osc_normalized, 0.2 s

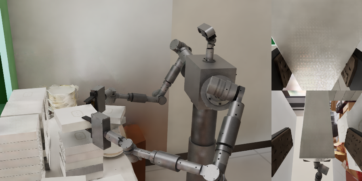R 673 11 341, 46 89 0, 0 1 -100, 67. L 670 201 346, 62 -79 -1, 0 1 -100, 41. Base. Camera 553 1540 990, -8 -94 -34, -100 9 0

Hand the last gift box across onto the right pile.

[-0.009, 0.052, 0.006, -0.002, -0.003, 0.008, -0.67, 0.005, -0.055, -0.001, 0.000, 0.000, 0.000, 1.00, 0.000, 0.000, 0.000]
